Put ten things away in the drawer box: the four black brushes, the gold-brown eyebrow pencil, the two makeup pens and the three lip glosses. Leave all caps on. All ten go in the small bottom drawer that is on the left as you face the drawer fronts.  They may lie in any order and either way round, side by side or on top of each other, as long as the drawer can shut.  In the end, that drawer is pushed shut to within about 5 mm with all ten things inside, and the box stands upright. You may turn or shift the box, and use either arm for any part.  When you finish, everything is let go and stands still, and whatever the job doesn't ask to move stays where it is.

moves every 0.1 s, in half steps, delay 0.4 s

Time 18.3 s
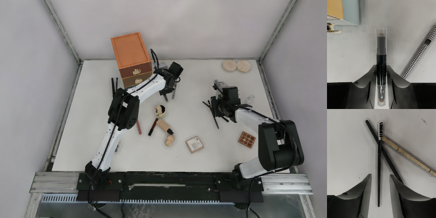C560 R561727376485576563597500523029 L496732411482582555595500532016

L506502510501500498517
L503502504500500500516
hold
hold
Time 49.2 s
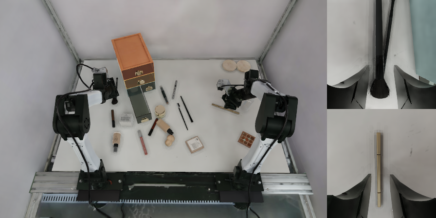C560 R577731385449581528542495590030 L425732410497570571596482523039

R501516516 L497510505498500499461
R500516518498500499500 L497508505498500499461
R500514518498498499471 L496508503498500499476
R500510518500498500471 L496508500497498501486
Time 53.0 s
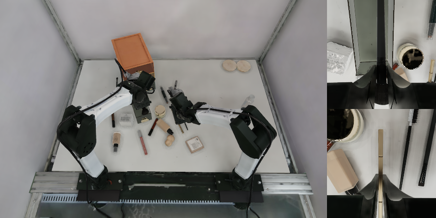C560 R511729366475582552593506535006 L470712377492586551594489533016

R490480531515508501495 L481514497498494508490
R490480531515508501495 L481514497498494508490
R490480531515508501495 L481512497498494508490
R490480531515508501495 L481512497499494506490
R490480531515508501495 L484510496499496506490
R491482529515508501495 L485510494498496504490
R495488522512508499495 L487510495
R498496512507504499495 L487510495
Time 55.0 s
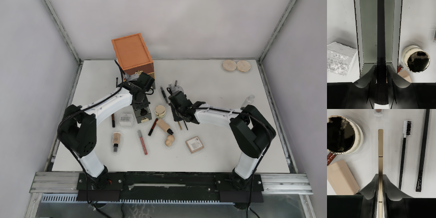C560 R510727370477578558595504532006 L468714377489586550593492535016

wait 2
R501514498497500496495 L500508513503502499490
R501528498494500495495 L499518527
R502544496491500491495 L494524546504502500490
R503550495489500490495 L489526560504502500490
R503542495490500493495 L491530565510502503490
R502530496494500495495 L498524569518504500490
R502514496496500498518 L509526561526504502490
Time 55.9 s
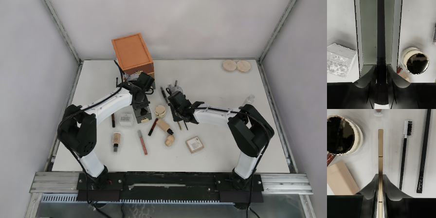C560 R510730370478579557595503532006 L467714379488585551593491536016

R501506498498500499518 L509538548531504505490
R501502498500500500516 L505552530525504509490
L503558520522504509490
L510548512516506508490
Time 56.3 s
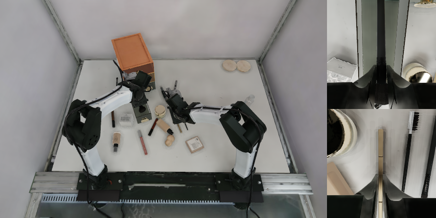C560 R510736369482582554595500532007 L465719387487582555592490537016

R504502497 L512540502511508508490
R511488488494500495500 L514522503506508505514
R520476479489500490500 L515510506505508503511
R543442470488504489500 L514504507504506502510
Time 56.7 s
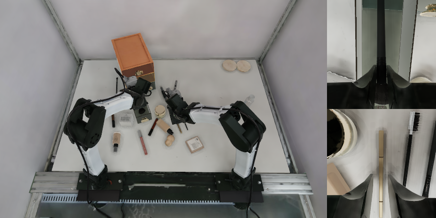C560 R510736370481582554595501532023 L462729388482577561592491538016

R563412461489508492500 L510506503503506504500
R607394448488520493500 L509508500500506504500
R635384440491530495500 L509508500500506504500
R668402435487540495500 L503492490495506506500
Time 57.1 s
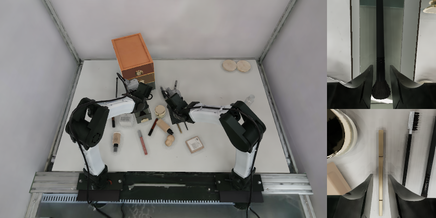C560 R510735369483584552595499532023 L463731388483575563593491537026

R687434420478546491500 L497476480491506509500
R690460406471548487500 L497444480489508508500
R684470400468548488500 L499410484492510507500
R678472399470546493500 L482378491501514503500
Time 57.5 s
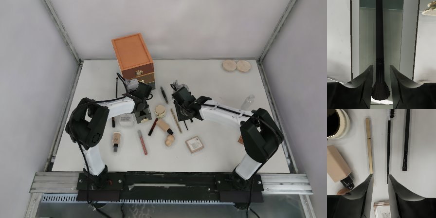C560 R523715365486583554598502522023 L463730389482575564592491537026

R675470400471544496500 L467360498509520496500
R668472401473540499500 L420398489514524494500
R656476401473532504500 L381442485514526494500
R638478410477522506500 L362506470511526501500
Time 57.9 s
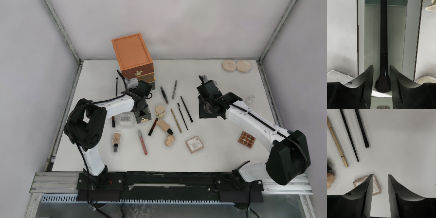C560 R548704357501586551600501497023 L462724386480577561593495536026

R622478422481514506500 L372544469506526505500
R594476437486502504500 L414558479504526505500
R574478449491494504500 L442558490505522503500
R551482459494490503500 L478548502501520503500
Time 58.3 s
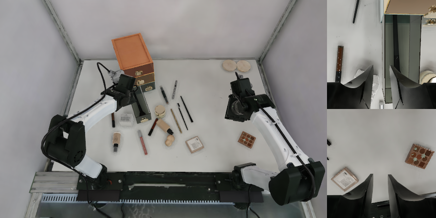C560 R576698348514589544595501469023 L442712383483573567594491533026

R537486465496490503500 L499540506496516500500
R513490475496488503500 L512520515498514499500
R497494480497488505500 L513512514499512497500
R489496483497490505500 L512500515504512497500
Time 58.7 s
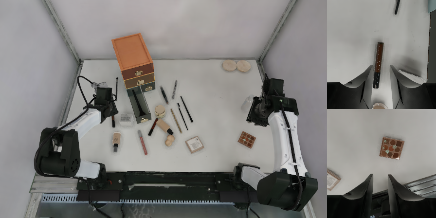C560 R593694343518590540592499460023 L427725375483576563595496531026

R488500485499492506500 L512496515504510497500
R491500484499494506500 L513496514504510497500
R490500485499494506500 L511498513504508497500
R491500484499496506500 L511498513504508497500
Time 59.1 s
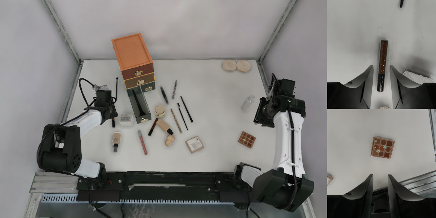C560 R596693341518590540593498462023 L427728376483577562596498529026

R491500484497496505500 L511498513502508496500
R491500484497496505500 L511498513502508496500
R491500484499496506500 L511498513502508496500
R490500485499496506500 L512498511502508496500
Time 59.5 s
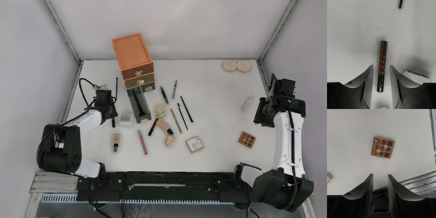C560 R596693341518590540593498463023 L427728376483577562596498529026

R490500485499496506500 L512498511502508496500
R491500484499496506500 L512498511502508496500
R491500484497496505500 L511498513502508496500
R491500484497496505500 L512498511502508496500
R491500484497496505500 L510498512504508497500
R490500485499496506500 L510496512504508497500
R490500485499496506500 L510496512504508497500
R491500486499496506500 L508498511504506497500
R493500487 L508498511502506496500
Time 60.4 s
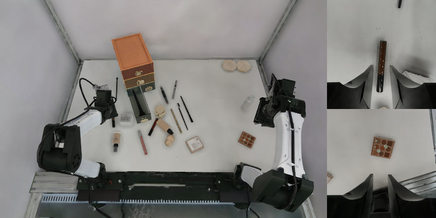C560 R596693341518590540593498463023 L427728376484577562596497528026

R493500487 L509498509502506496500
R492500489 L507498508501506498500
R494500490 L507498508501506498500
R494500490 L507498508501506498500
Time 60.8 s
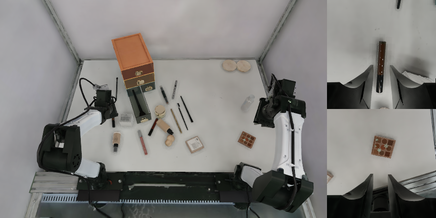C560 R595693341517590540593499464023 L427728376485577562596497527026

R494500490 L501512507496502500500
R494500490 L496526507490498502500
R494500490 L497534510487498502500
R494500490 L499530515488500501500
R495500493 L500514522
R497502496 L500506525498500499500
L501502523
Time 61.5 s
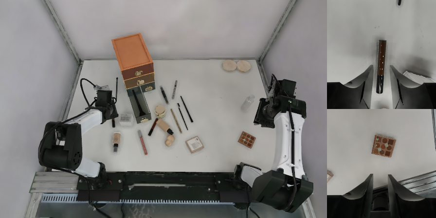C560 R595693340516590540593500464023 L427732375484580558596499527026

L503502524500500500500
L502498522
L501498519
L501498514501500498475
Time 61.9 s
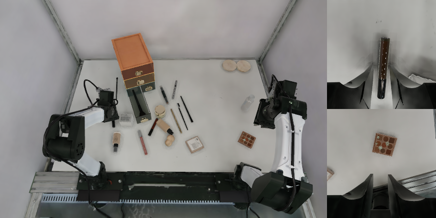C560 R595692339515590540594500465023 L427736375483583553596502527026

L501498514500500500475
L501498512500500500485
L501498512500500500488
L501498512500500500488
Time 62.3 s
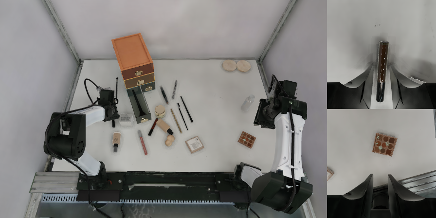C560 R595692339515590540594501465023 L427736376483583554596501528016

L501498512500500500488
L498486495493500501490
L494472477485500503490
L483424477481496510490
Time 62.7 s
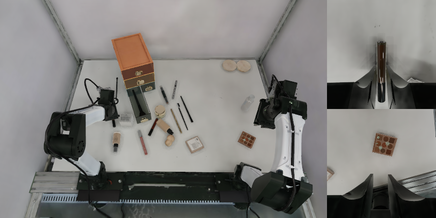C560 R595692339515590540594501465023 L427736376483583553596502528014

L472378481482492518490
L494328508494486529490
L519308524502484535490
L586362530504486536490
L637420532502488530490
L657500524495490522490
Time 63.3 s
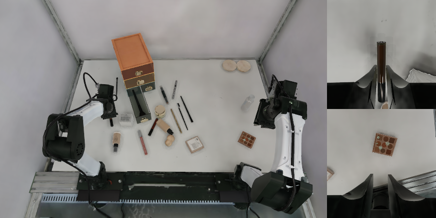C560 R595692339515590540594501465023 L424723376477585548595509530014

L654540518493490512490
L613542508497488505490
L587528507505490498490
L542518511507492499490
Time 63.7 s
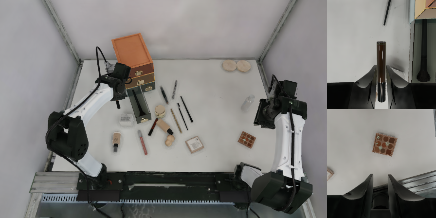C560 R595692339515590540594501465023 L446705386467578553593519531014

L511518517504494502490
L500510518504494502490
L500504518504496502490
L501494514506496501490
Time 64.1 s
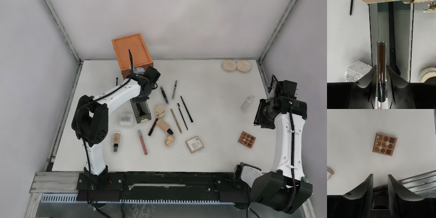C560 R594693339514591540594501465023 L462714386465579550593521531014

L500490513506496501490
L500490513506496501490
L500490513506498501490
L500490513506498501490
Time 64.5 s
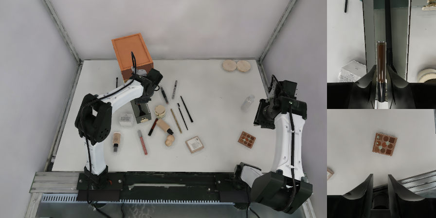C560 R594693339514591540594501465023 L463716387464579550592522531014

L498490512505498503490
L497492510
L497492510
L497492510
L497492510
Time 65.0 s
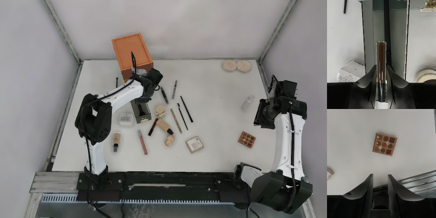C560 R594693339514591540594501465023 L463716387465579550592521532014

L497492510
L497492510
L498492508
L499494506
L500496504
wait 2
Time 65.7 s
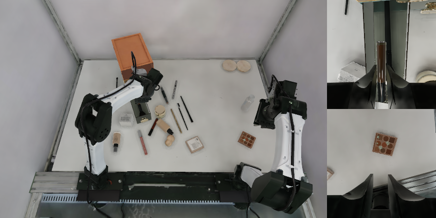C560 R594693339514591540594501465023 L463716388464578551592521532014

hold
hold
hold
hold
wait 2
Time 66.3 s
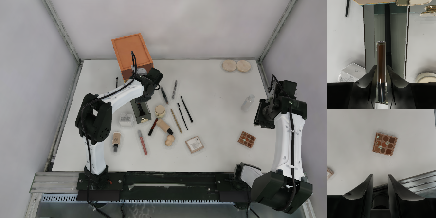C560 R594693339514591540594501465023 L463715389463577552592522533014

L499514502501500498490
L501528507504500497490
L498548504
L490568497500498500490
L481576488
L481574488
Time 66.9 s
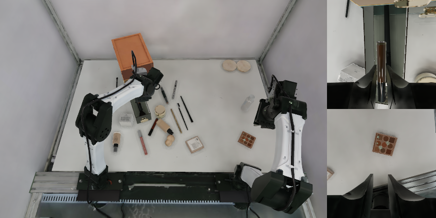C560 R594693339514591540594501465023 L463715389464577552592520533014

L484558487497498501490
L486546488496498503490
L489532490497498501514
L489526490497500501511
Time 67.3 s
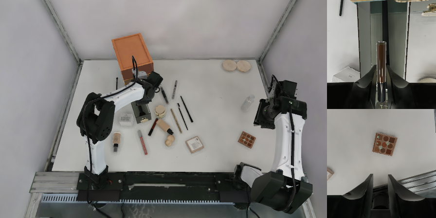C560 R594693339514591540594501465023 L462724388463577552592521534014

L490520488497500501510
L489518490
L490516488
L490516488
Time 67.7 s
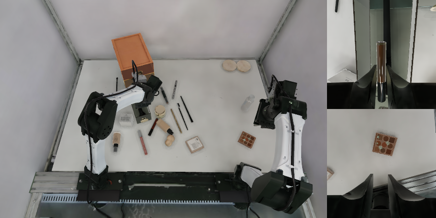C560 R594693339514591540594501465023 L461728388463577551592522534025

L488500480493500505500
L485482472487500507500
L492452476488498505500
L504420484493498501500
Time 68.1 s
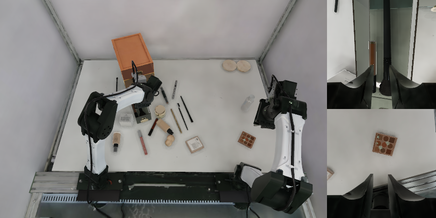C560 R594693339514591540594501465023 L461728388463577551592521534025

L525402466506498485500
L536400435512500473500
L545428381517502459504
L553454345519504447500
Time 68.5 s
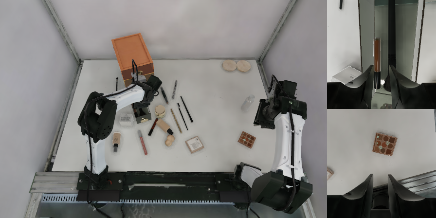C560 R594693339514591540594501465023 L461724388461578548591525534025

L544500322516504443511
L541528323516502440509
L538550342513502446506
L534558358510500451500
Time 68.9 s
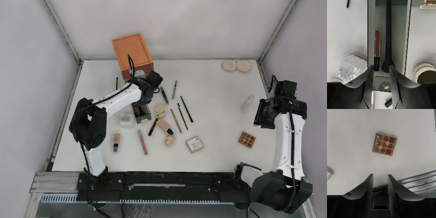C560 R594693339514591540594501465023 L465711376470578556593510536028

L531566394504500466500
L522572419500500479500
L511566454494498495500
L502558474491498504500
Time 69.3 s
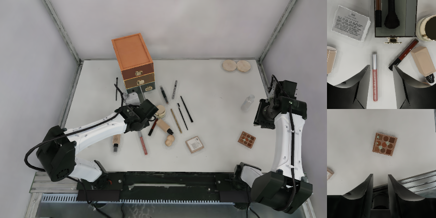C560 R594693339514591540594501465023 L467715349489577562594487532036

L498540487493498505500
L497528489
L498514490
L498512490
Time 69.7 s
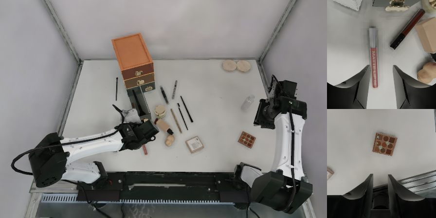C560 R594693339514591540594501465023 L470724340494579561593483532036

L497512489
L495512488
L495512488
L495512488
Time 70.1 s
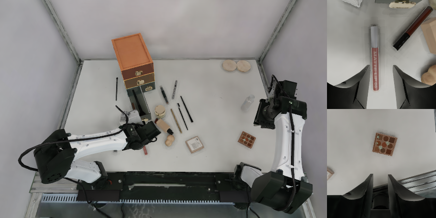C560 R594693339514591540594501465023 L470726340492580560593485533036

L495512488
L495512488
L495512488
L495512488
L495512488
L494510490
L498504495
hold
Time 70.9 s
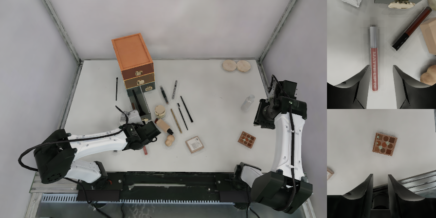C560 R594693339514591540594501465023 L470726340492579560593484533036

L504496497
L504496497
L502498496
L501496498
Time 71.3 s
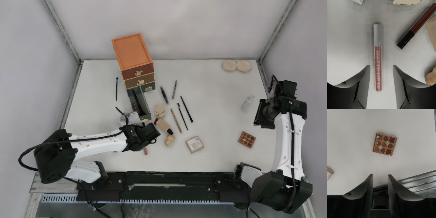C560 R594693339514591540594501465023 L469727339491580560593486533036

hold
hold
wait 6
L499504497
L502516496496502507500
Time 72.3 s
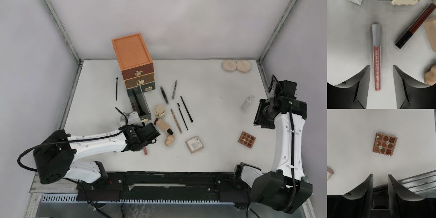C560 R594693339514591540594501465023 L469727339492580560593484532036

L502528496493502512500
L502540496491502518500
L505542498488502519500
L510532503492502516500
L517520507494502511500
L520510508497502505500
L519508510498502504500
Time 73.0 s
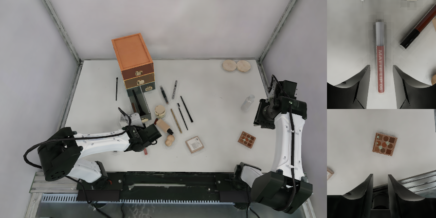C560 R594693339514591540594501465023 L468732337486582556594494532036

L519502510499500502464
L519498510500500500464
L516498508500500500477
L511498506500502500488
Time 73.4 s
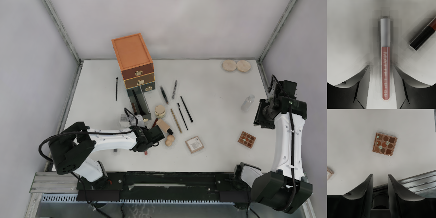C560 R594693339514591540594501465023 L467736337481582553595501532036

L511498506500502500488
L512498504500502500488
L497482496496500507490
L483464489493500512490
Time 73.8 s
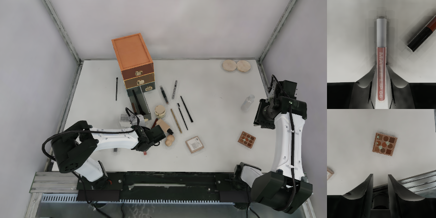C560 R594693339514591540594501465023 L468736338481582553595501532013

L481426485492500519490
L484390483492500519490
L508356511498502517490
L515342535501502516490
L508370592501502519490
L490406639503502524490
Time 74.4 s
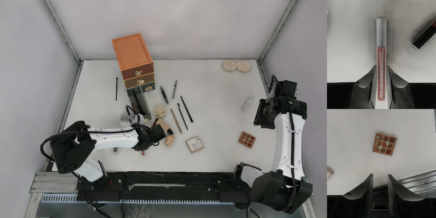C560 R594693339514591540594501465023 L467730336477583551595507532013

L461458674501500532490
L452486685500502534490
L458500674501506528490
L466504672505508521490
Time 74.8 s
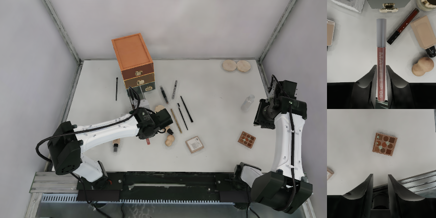C560 R594693339514591540594501465023 L474707347479582553595504533013

L474514644506508514490
L479522622508506511490
L480528585505506507490
L482528560503504506490
